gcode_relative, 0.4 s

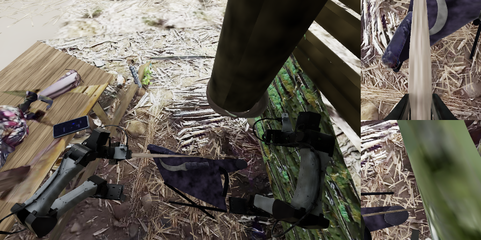R 271 -436 703, 47 3 -88, 3 -100 -2, 98. L 159 250 581, 23 -64 -74, -97 -10 -21, 21. Camera -94 -20 1378, 52 4 -85, 10 -99 2

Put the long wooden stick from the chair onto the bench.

T2 G91 G1 X3.3 Y9.6 Z7.7 A0.5 B-0.7 C-0.4 S0.0
